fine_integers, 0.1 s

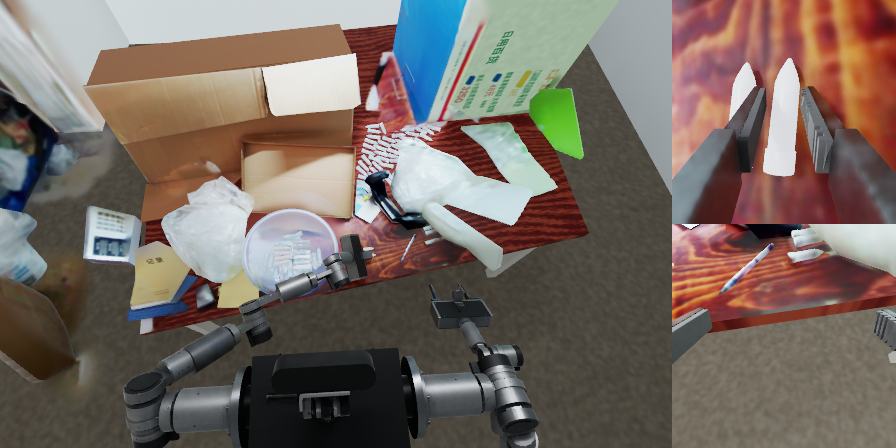R 316 -403 142, 78 0 -62, -1 -100 -1, 92. L 490 -166 20, 33 -48 -81, -94 -17 -28, 20. Camera 21 -17 1291, 43 -2 -90, -5 -100 0
31630,-40318,14203,-28229,187,-13602,9200,48979,-16615,2005,21208,-19253,8973,2046

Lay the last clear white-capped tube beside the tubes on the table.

31419,-40233,14097,-28221,171,-13619,9200,48741,-16585,2833,21239,-19325,8959,1965
